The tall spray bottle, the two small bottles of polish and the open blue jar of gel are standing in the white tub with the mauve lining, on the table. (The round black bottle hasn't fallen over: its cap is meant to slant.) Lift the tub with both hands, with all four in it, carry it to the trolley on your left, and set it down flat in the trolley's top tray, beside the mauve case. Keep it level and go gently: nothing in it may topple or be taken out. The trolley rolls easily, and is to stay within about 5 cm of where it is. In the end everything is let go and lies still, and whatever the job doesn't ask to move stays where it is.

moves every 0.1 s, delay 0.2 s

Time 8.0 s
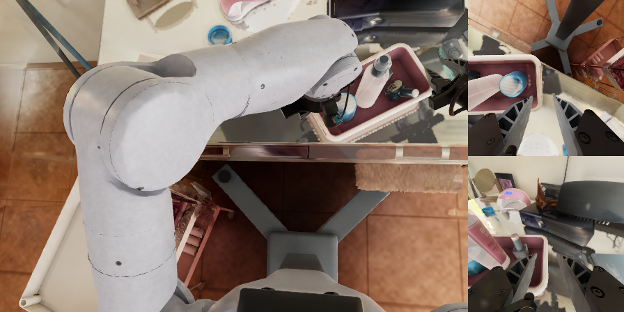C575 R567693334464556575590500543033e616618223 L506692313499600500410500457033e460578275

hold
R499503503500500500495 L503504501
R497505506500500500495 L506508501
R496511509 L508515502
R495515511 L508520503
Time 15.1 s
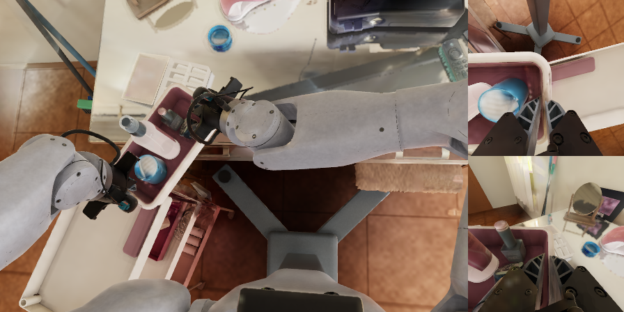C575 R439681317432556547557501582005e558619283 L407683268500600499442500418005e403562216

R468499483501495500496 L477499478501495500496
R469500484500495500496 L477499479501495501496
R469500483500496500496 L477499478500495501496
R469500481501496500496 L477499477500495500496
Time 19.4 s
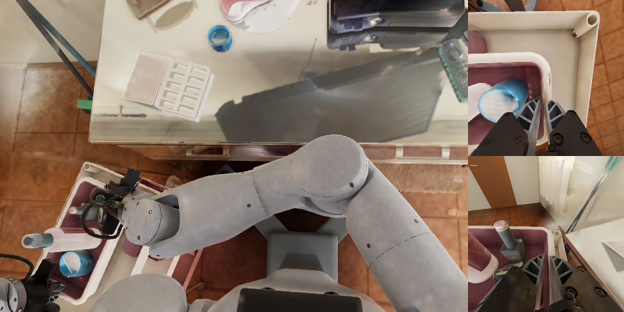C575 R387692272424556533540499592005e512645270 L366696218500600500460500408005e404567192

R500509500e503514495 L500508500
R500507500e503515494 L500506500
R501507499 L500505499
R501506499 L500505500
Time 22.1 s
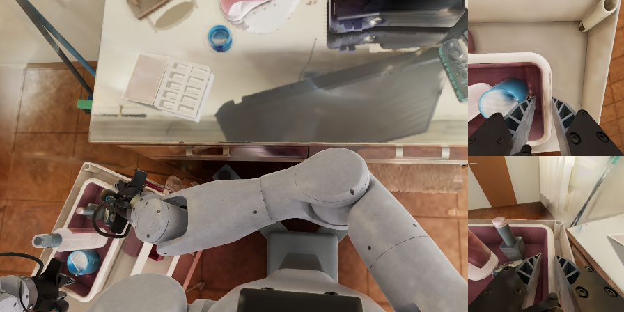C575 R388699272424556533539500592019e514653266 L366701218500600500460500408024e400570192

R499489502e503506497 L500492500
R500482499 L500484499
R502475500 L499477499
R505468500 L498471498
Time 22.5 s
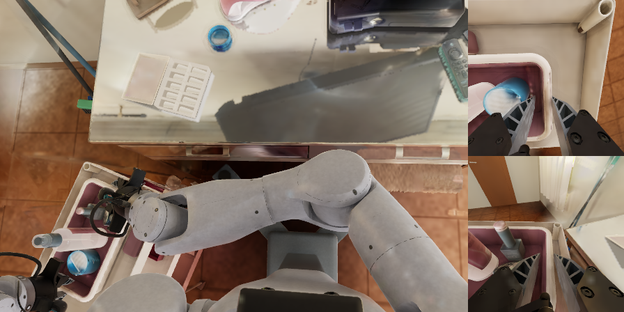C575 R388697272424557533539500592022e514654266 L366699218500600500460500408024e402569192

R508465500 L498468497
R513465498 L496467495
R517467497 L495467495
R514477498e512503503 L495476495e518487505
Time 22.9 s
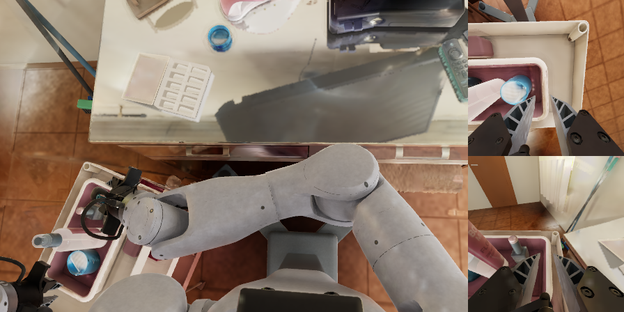C575 R391685271425557532539500592022e516653268 L366688217501600500460500408024e410564190

R509485500e509504501 L494484495e512489508
R505493500 L497492496
R501496500 L497496498
R500498501 L498499499
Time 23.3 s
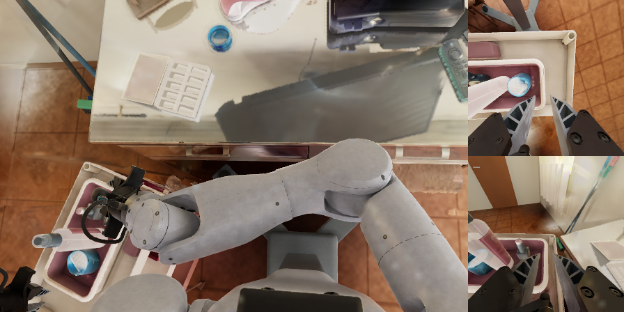C575 R396678270424557533539500592022e520653270 L365679216501600500460500408024e416559191

R499498501
R499498501
R499498501
R500498501
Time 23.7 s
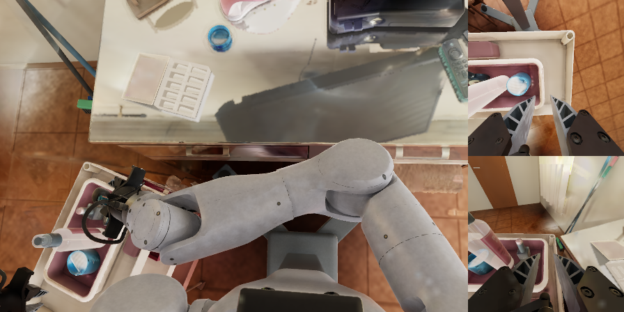C575 R396678270424557533539500592022e521653270 L365679216500600500460500408024e416559192

R500498501
hold
hold
hold
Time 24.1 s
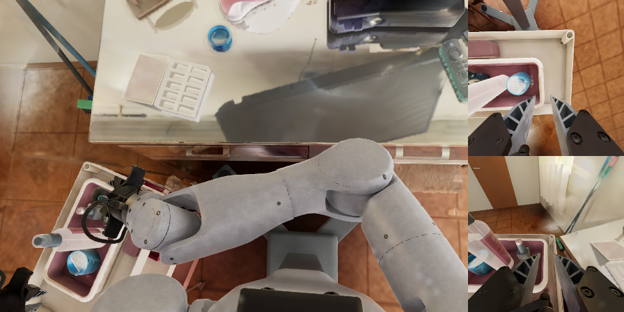C575 R396677271424556533539500592022e521653270 L365679215500600500460500408024e416559192

hold
hold
hold
hold
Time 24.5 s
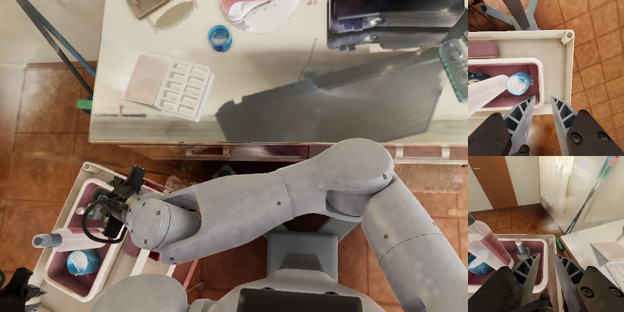C575 R396677271424556533539500592022e521653270 L365679215500600500460500408024e416559192

done
